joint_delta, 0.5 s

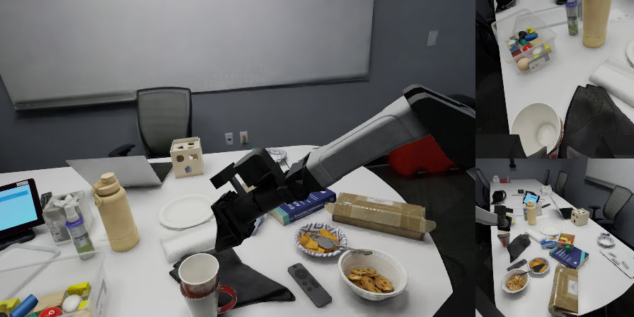R joints 35 133 96 3 -9 8, 482 372 179, 58 59 -55, 60 -77 -20, 25. Camera 17 596 620, 77 -48 -41, -56 -82 -10

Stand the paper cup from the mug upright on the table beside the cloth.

R504587610478505503501
